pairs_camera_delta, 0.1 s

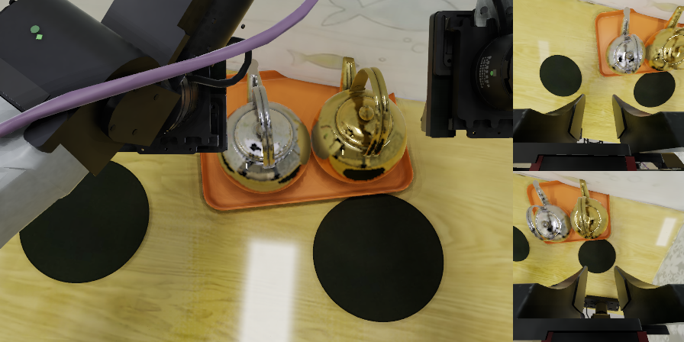R 188 -52 492, -5 -13 99, 100 -1 5, 46. L -76 -42 514, -1 -16 99, 100 0 1, 47. Camera 699, 0 -37 -93

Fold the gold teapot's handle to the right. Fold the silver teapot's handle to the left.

R: position x=-12 y=-11 z=+19 rotation rx=+0.5 ry=+0.0 rz=-0.5 grip=-1 | L: position x=+30 y=-4 z=+16 rotation rx=+2.9 ry=-0.6 rz=-3.5 grip=-1
